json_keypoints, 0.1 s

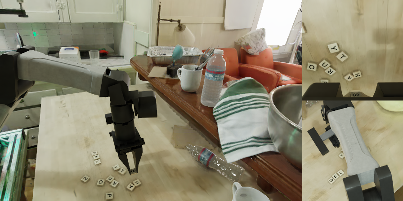R 414 -235 63, 7 -11 -99, 99 -13 8, 15. Camera 282 -590 482, 40 79 -46, 90 -44 4
{"arm": {"points": [405.8, -221.4, 181.9, 396.9, -232.6, 61.5, 431.5, -237.0, 64.4]}}

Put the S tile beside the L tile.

{"arm": {"points": [379.3, -192.6, 215.2, 385.1, -208.2, 95.5, 412.3, -210.8, 100.4]}}
